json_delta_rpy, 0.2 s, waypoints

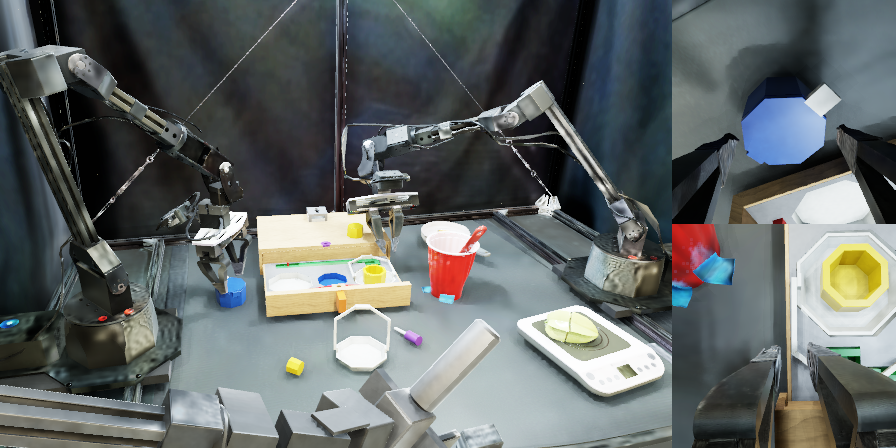R 179 -48 60, -61 0 -79, 4 100 -4, 14. L 139 279 46, 0 0 -100, 90 -44 1, 62. Camera -745 287 525, 90 -21 -39, -23 -97 1

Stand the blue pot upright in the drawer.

{"right": {"position": {"x": 2.5, "y": 3.5, "z": 12.8}, "rotation": {"roll": 0.8, "pitch": -0.5, "yaw": -0.5}, "grip": 0.24}, "left": {"position": {"x": -1.6, "y": 1.1, "z": -7.7}, "rotation": {"roll": 0.5, "pitch": 0.1, "yaw": -0.3}, "grip": 0.98}}
